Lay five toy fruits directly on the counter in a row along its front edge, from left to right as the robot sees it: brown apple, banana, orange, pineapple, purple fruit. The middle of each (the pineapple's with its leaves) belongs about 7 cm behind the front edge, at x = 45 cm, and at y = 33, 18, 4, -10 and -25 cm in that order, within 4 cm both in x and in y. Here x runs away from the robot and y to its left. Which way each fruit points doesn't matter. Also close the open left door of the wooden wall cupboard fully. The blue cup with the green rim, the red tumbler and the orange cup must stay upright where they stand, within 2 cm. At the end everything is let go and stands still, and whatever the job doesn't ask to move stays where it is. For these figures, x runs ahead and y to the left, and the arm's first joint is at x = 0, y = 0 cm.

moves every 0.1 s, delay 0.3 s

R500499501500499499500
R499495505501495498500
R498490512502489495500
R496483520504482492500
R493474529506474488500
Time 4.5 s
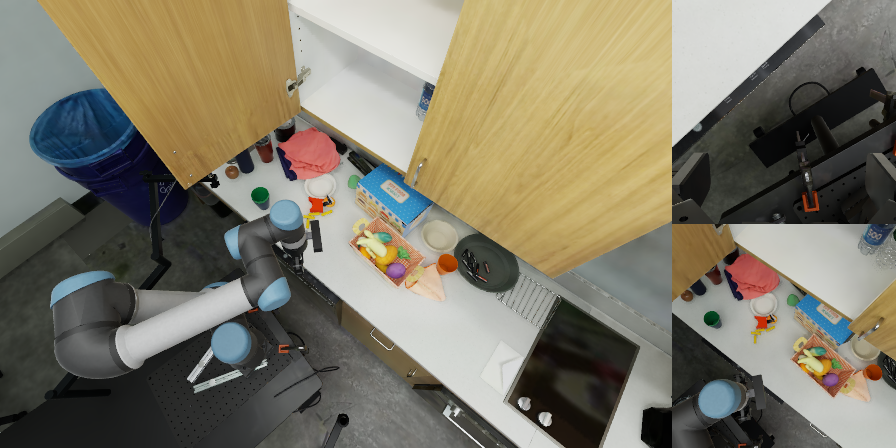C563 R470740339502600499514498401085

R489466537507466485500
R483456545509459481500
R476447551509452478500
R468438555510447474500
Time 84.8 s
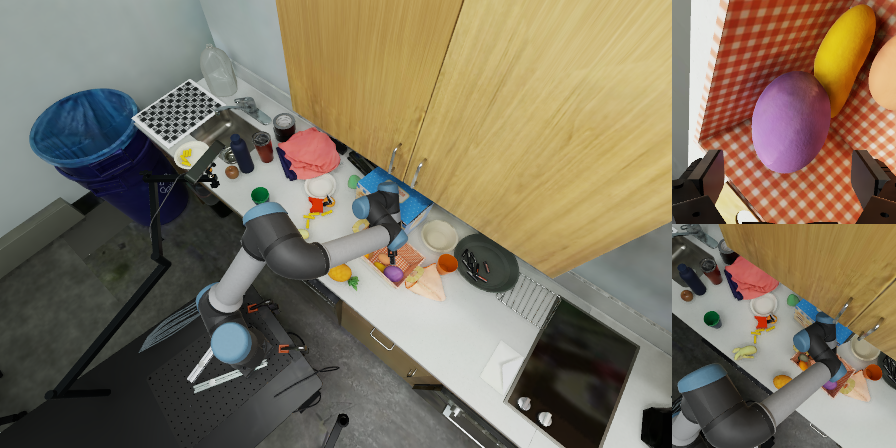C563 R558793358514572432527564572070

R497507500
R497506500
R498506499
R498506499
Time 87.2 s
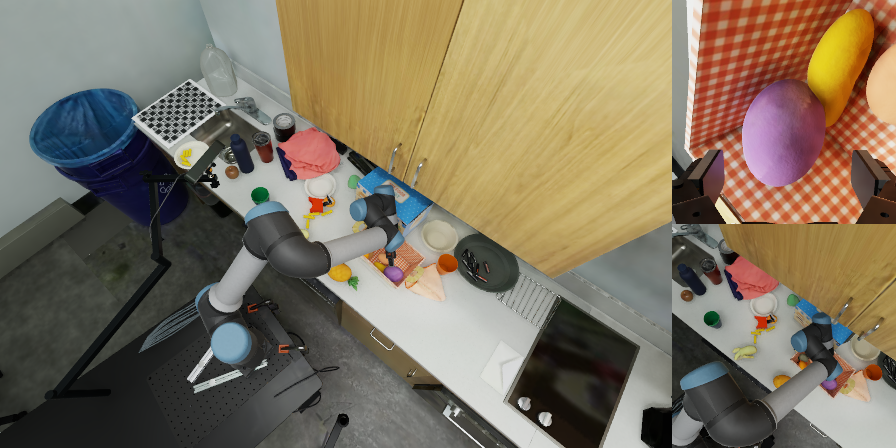C563 R557797357517568428528566569070

R503512485
R503511486
R502509489
R502509489
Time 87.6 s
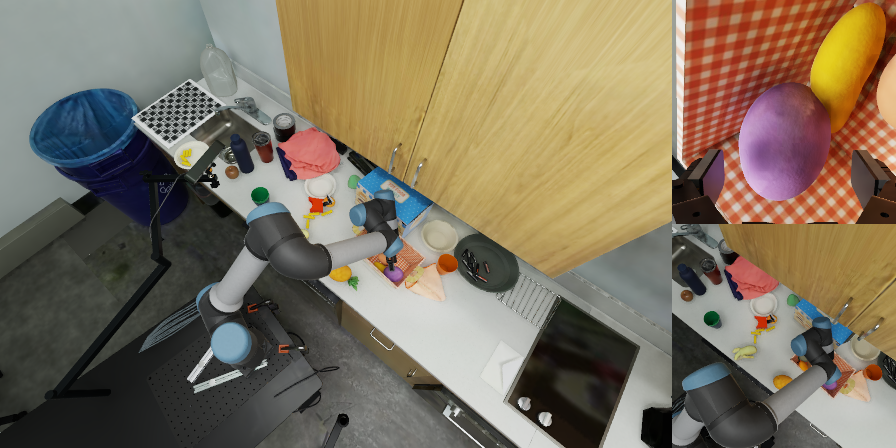C563 R558800353517568428529566569070

R502509490
R501510490
R501510490
R501510490
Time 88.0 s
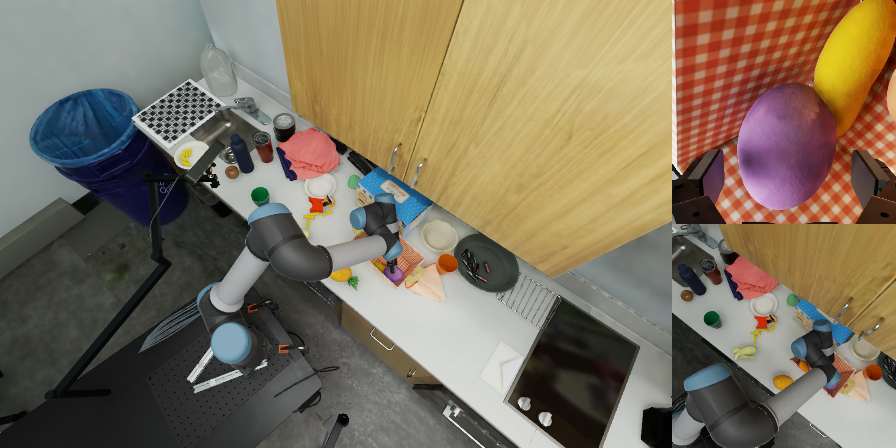C563 R559802351518568429529566569070

R501509491
R501509491
R500508492
R500507493
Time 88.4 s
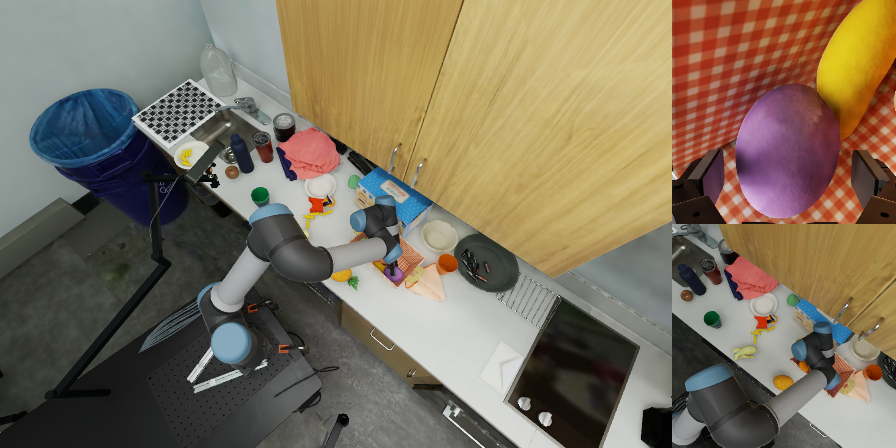C563 R559803349518568429529566569070

R500507493
R500507493
R500507494
R500507494
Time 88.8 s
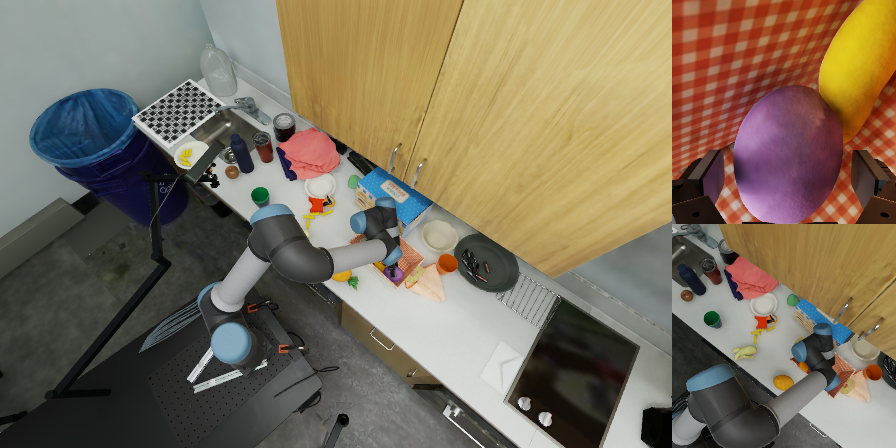C563 R560804348518568429529566570070

R499506494
R499506494
R499506494
R499506495
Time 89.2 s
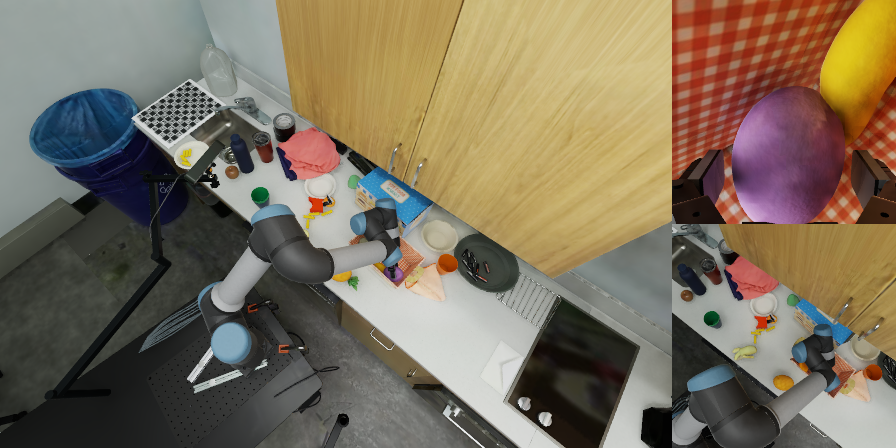C563 R560805347518568429529566570070

R499505495
R499505495
R499505496
R499504496
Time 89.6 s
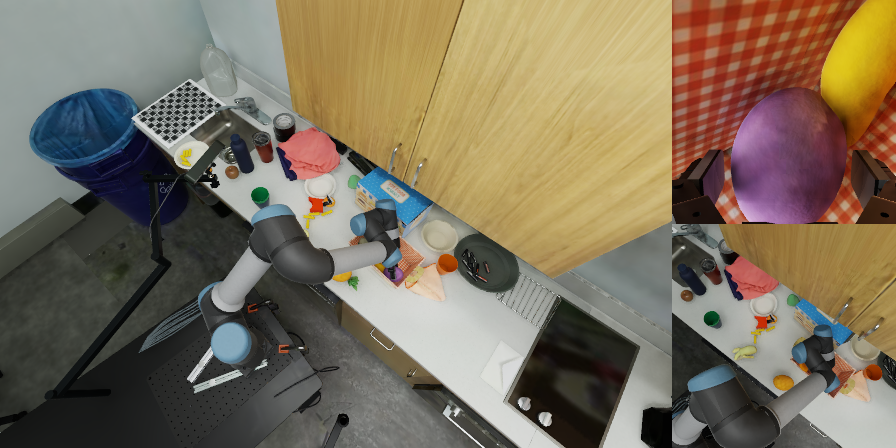C563 R560806346518568429529566569070

R500503498
R500502499500501500490
R500501499500500500490
R500500500500500499484
